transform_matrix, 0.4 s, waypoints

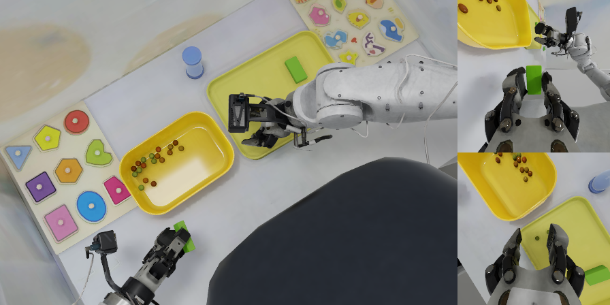R 365 -134 68, 30 57 -77, 83 -55 -8, 54. L 248 97 136, 35 -88 -32, -11 -37 92, 30. Camera 191 24 1025, 16 -10 -98, -55 -84 0
right matrix: 0.470 0.830 0.301 0.365 0.610 -0.552 0.568 -0.134 0.637 -0.083 -0.766 0.068; gripper: 0.054
left matrix: 0.930 -0.105 0.352 0.248 0.291 -0.374 -0.881 0.097 0.224 0.922 -0.317 0.136; gripper: 0.030

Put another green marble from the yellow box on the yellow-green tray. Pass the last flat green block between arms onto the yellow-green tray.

right matrix: 0.270 0.920 0.285 0.312 0.458 -0.383 0.802 -0.097 0.847 -0.086 -0.524 0.120; gripper: 0.080
left matrix: 0.945 -0.051 0.323 0.262 0.315 -0.120 -0.941 0.050 0.087 0.991 -0.097 0.147; gripper: 0.018
